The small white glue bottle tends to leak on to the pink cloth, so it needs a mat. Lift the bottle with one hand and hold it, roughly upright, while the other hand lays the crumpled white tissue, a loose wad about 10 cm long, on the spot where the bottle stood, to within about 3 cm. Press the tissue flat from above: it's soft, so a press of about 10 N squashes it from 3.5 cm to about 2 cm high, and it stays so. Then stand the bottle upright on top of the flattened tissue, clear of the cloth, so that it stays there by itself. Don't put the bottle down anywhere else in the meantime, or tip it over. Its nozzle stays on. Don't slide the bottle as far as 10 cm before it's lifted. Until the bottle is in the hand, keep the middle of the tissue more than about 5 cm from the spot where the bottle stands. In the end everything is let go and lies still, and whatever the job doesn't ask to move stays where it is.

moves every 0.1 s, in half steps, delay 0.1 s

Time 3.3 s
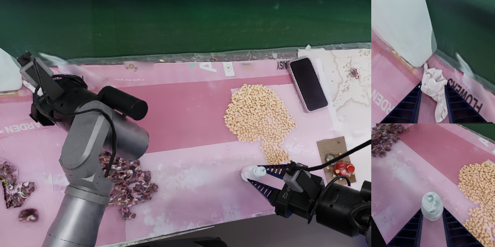C571 R579672267436564541554500584034e649599183 L458677313441563551565500576039e482623216

R500500500500500500488 L500500500500500500483
L502502500500500500483
hold
hold
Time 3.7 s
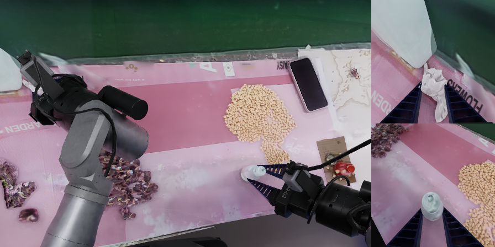C571 R578672267436564541554500584034e650599183 L457677313441563551565500576039e482623216

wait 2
R500480500 L506482498500502500490
R500460500 L512464497500504500490
R524434499502508500490 L539440492500516500490
R548420497502518500490 L559424485500528500490e460490472
